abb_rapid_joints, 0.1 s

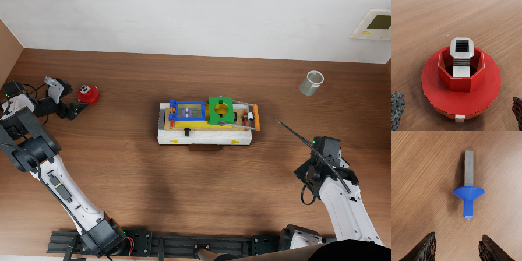R joints -13 63 31 -40 16 37, 198 -341 75, 23 -34 -91, -79 -61 3, 35. L joints 40 148 114 -41 58 72, 491 480 35, 67 -56 -50, -64 -77 0, 89. Camera -32 33 836, 45 0 -89, 3 -100 2
T_ROB_R: MoveAbsJ [-12.7,63.1,31.5,-40.2,16.3,36.6], vmax, fine, tool0;
T_ROB_R: g_MoveTo 34.7;
T_ROB_L: MoveAbsJ [40.3,147.9,114.4,-41.0,58.3,72.3], vmax, fine, tool0;
T_ROB_L: g_MoveTo 89.0;

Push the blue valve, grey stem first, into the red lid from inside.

T_ROB_R: MoveAbsJ [-13.0,64.8,30.6,-39.3,18.6,36.1], vmax, fine, tool0;
T_ROB_R: g_MoveTo 35.6;
T_ROB_L: g_MoveTo 88.9;
